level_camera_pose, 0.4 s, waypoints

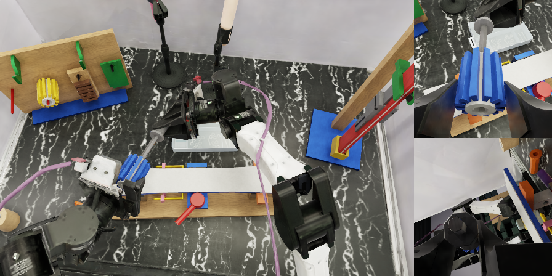R -104 681 336, -98 16 -6, 17 93 -33, 22. L -154 632 198, 34 30 89, 94 -3 -35, 54. Camera 893, 1 91 41, 100 -1 0
R474670334402516494517593467022 L462658300534530589594497465054

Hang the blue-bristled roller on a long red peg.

R476672340402519503517592465000 L460657295534528590594494466013
